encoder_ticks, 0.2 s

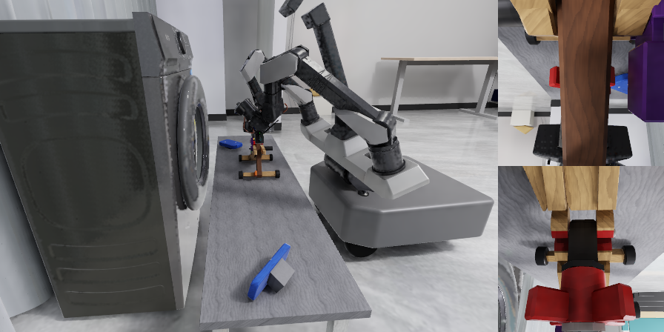R joints 6 120 -24 -52 63 114, 265 -151 437, 8 92 -38, -100 9 -1, 19. L joints -45 126 -59 -42 -40 -138, 270 -95 486, -9 -94 -33, 100 -9 -1, 19. Camera 451 1023 770, -12 -92 -37, -99 13 -1
2120,3409,1777,1456,2768,3344,19,1539,3481,1373,1574,1592,473,19

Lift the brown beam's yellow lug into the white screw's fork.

2128,3400,1766,1484,2753,3337,0,1537,3481,1368,1584,1599,478,0
